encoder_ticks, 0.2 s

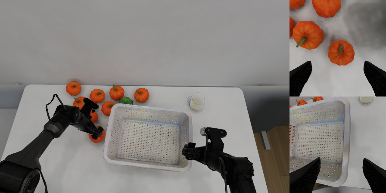R joints 6 62 -53 14 59 7, 257 -233 251, 47 24 -85, -2 -96 -29, 71. L joints -14 106 -73 -8 51 21, 374 185 109, 16 -14 -98, -53 -85 4, 100. Camera 29 -49 1002, 50 1 -87, 4 -100 2
2116,2757,1441,2212,2716,2127,71,1891,3251,1218,1952,2628,2287,100

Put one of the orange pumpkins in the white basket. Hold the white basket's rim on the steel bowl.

2106,2743,1460,2220,2707,2120,70,1883,3267,1224,1954,2611,2281,100
